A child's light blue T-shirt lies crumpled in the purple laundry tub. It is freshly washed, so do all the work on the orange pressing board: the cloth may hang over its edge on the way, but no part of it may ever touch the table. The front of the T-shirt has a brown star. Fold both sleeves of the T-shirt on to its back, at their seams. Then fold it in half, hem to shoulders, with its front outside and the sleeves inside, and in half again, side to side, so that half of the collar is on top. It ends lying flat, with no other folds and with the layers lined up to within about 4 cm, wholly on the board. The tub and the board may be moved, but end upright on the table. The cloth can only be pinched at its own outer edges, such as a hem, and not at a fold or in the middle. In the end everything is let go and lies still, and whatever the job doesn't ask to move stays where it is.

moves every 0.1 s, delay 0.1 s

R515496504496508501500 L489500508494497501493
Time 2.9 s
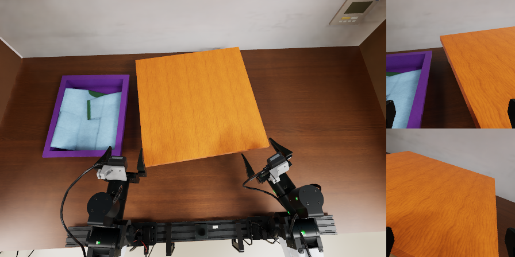C569 R544656295454507589586479546095 L445659295504513599600505495095

R529493508492515502500 L479500517488495502493
R552485504488526504500 L460508534480492503487
R567475498487533505500 L450507547479493504490
R575471493488537506500 L445514554476494504485
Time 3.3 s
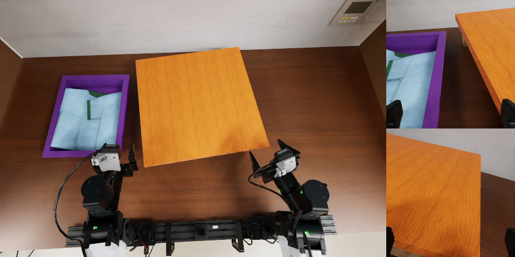C569 R559659296476524594596488527095 L432666303492536593600505507079

R574472491488536506500 L446515556476495504489
R572475491488534507500 L444507557479495504485
R570476491487533507500 L440504558479494503490
R569476493487533507500 L437506557478492502486
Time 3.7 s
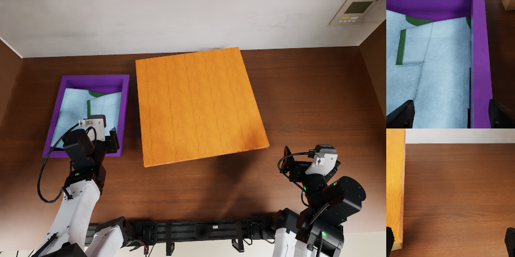C569 R585655292514543589599499485095 L415676320487567573599507511059

R572476494487535506500 L434507557478491502490
R573478493487536506500 L435506554480491501486
R572480491488537505500 L436505551482491500491
R558481491492531503500 L449502541488493501493
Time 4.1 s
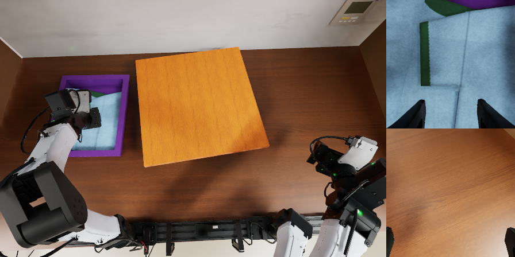C569 R606652292536561571588502453095 L397683336485587547598507518040

R545482491495525501500 L459499532493495501500
R528485492498517499500 L474496518497497502500
R517484495501510498500 L482494511500498502500
R510485496501506497500 L488495505
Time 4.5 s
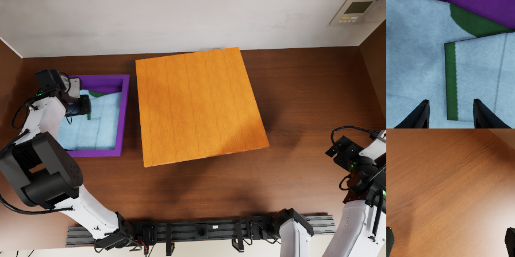C569 R616652290545567559578501438095 L390684343485590540598508520038

R508485498502504497500 L489496505
R507485499502504497500 L490497504
R506486499502503498500 L490497504
R505489499502503498500 L492498503
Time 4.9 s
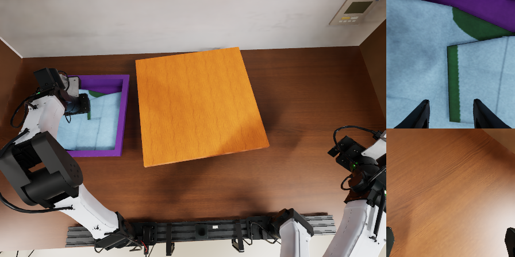C569 R617649290548566558577501436095 L388683344484590540597508521038

R503494499 L495499502
R501498499 L498500501
R500498500
R500498500
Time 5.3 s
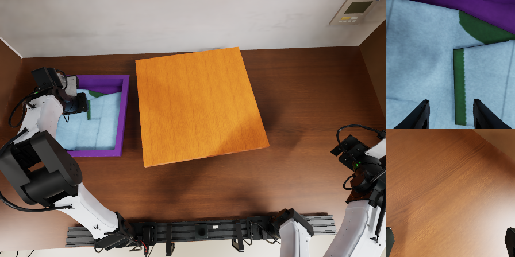C569 R618649289549566557576501434095 L387683344483590540597509521038

R500498500
R500498501
R500498501
R500498500
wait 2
L498511505507500502500
L497522510514500504500
L500535506509500501500
L505542501
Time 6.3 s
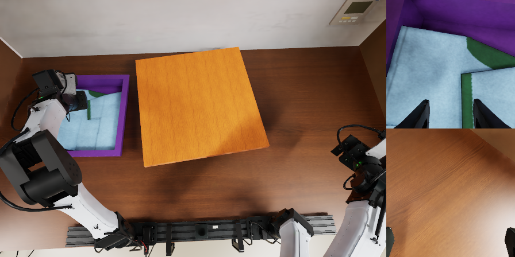C569 R618648289549565557575501434095 L384685349477583551597512523038

L505541505499500497500
L505543504499500497500
L507537501499501497500
L509534496498501497500
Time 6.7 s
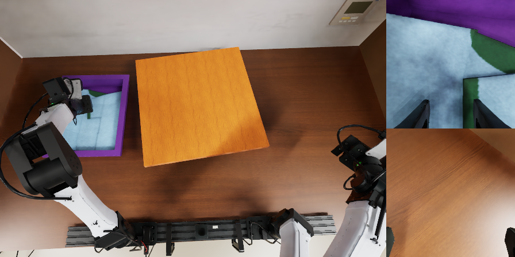C569 R618648289550565557575501434095 L383695354478580555597511523037

L509533490495500497500
L509533486493499496500
L509532484492499496462
L509532484492499496462
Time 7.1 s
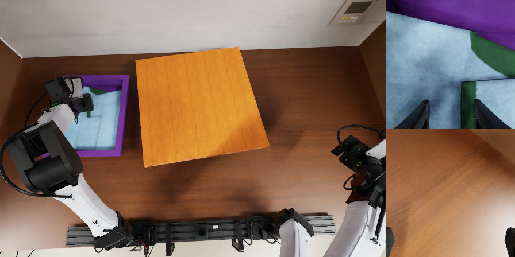C569 R618648289550565557575501434095 L382695355476579557596512523013

L511531485493499495487
L510527485493499496491
L508525485493499497491
L508524486494499497491
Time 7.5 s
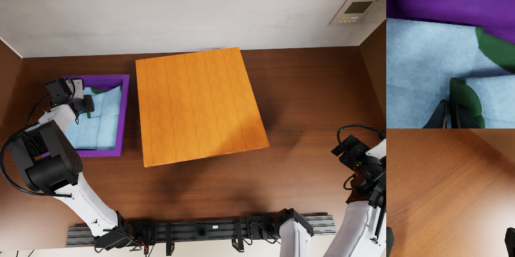C569 R618648289550565557575501434095 L383697355479580557597510522010

L508524486494499497491
L507524486494499497491
L507523486494499497491
L507523486494499497491
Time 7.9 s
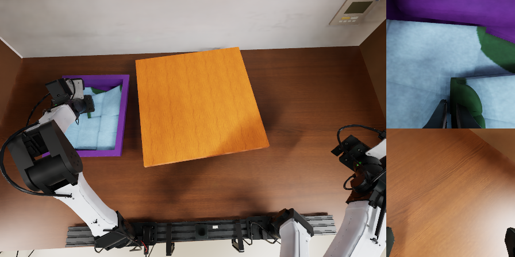C569 R618648289550565557575501434095 L383697355479580557597510522010

L507523486494499497491
L507523486494499497491
L507523486494499497491
L507523486494499497491
L507523486494499497491
L507514486497499498491
L507505487501500498491
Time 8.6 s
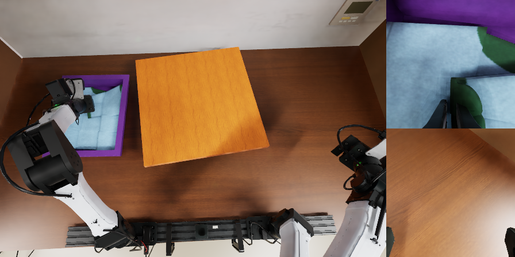C569 R618648289550565557575501434095 L383697355479579558597510522010

L507492486505502499491
L507480488509503499491
L506469491512504499491
L505458497515505500491
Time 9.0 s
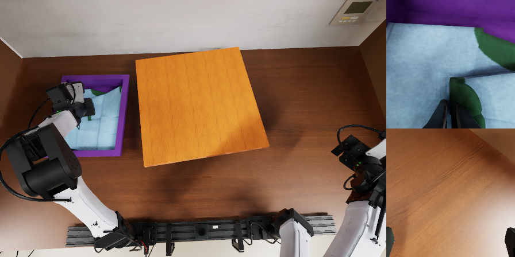C569 R618648289550565557575501434095 L384696351478576561597509523009

L505455502515505501491
L504452506515505502491
L503456507512504502491
L502462506510504502491
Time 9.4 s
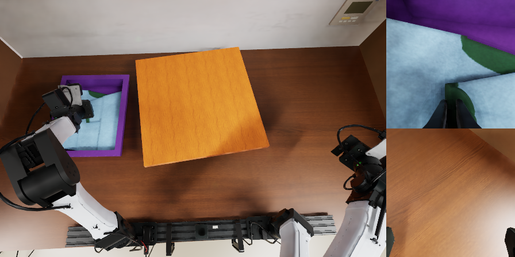C569 R618648289550565557575501434095 L385692350480571567597507521009

L501467505508503502491
L501469505508503502491
L501468505508503502491
L501468505508503502491
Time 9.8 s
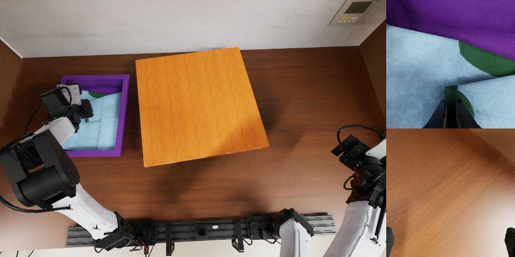C569 R618648289550565557575501434095 L385691350481571568598506520009

L500471505507502503491
L500480504505501502491
L501493501
hold
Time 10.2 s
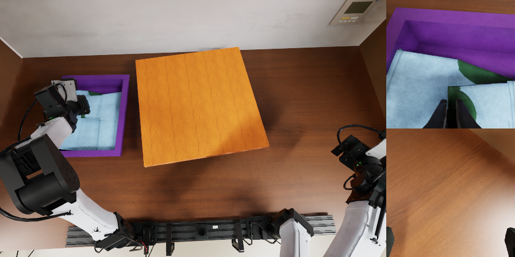C569 R618648289550565557575501434095 L385683352481566573598507519009

hold
hold
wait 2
L502488498506502501491
L504477496513503502491
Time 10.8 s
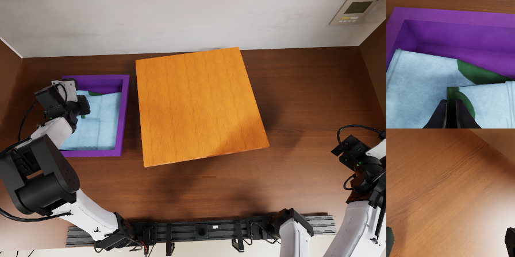C569 R618648289550565557575501434095 L385683352481564574598507519009

L506460492518505503491
L508448489520506504491
L510444489518507504491
L512444489516507504491
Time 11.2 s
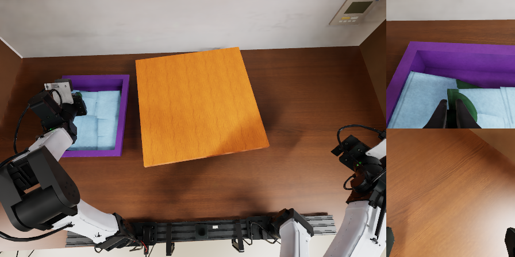C569 R618648289550565557575501434095 L386670350481547586598509517009

L511449490512506504491
L510453490510505505491
L507465493507504504491
L505476494504503503491
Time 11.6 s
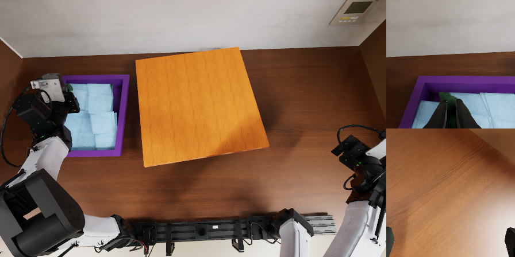C569 R618648289550565557575501434095 L390650346484531594598513513009

L503490497
L501498498
L500503499
L500504499
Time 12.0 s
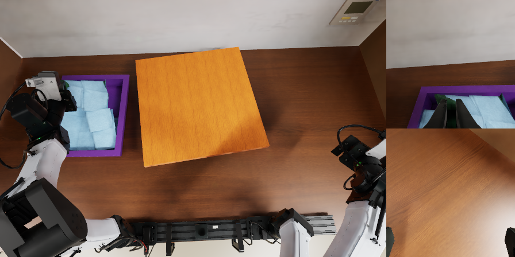C569 R618648289550565557575501434095 L390646346485528595598514511009

L500503499
L499503499
L499502499
hold
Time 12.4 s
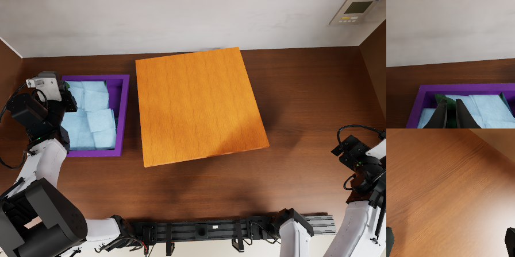C569 R618648289550565557575501434095 L390647346485529594598514511009

hold
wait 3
L502484497503501502506
L505469494505502504500
L508445491508502508500
